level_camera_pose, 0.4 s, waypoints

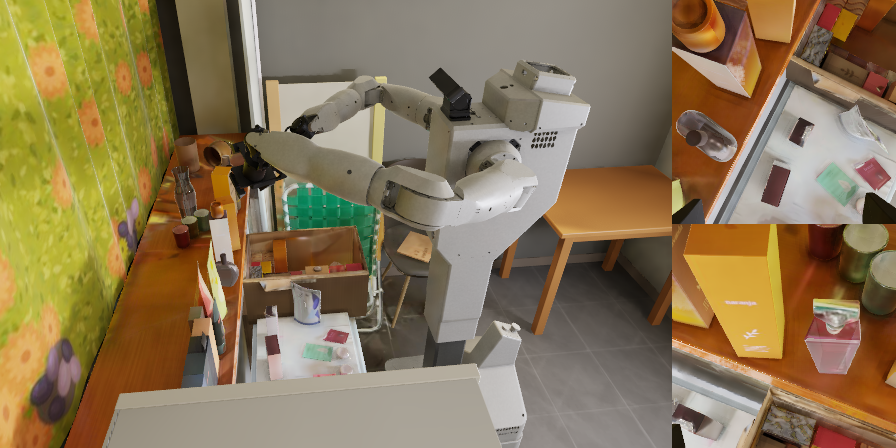R -250 808 1465, -68 64 -36, -47 0 88, 86. L -240 706 1194, -26 87 42, 84 -1 54, 63. Base. Head 0 41. Camera 1373, 0 56 83, 100 0 0
R438702616432564464453500588086 L440676549474587542584499554063 B500500500 E500500

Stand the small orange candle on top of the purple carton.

R438702616432564464454500589087 L440676548474587542584499554064
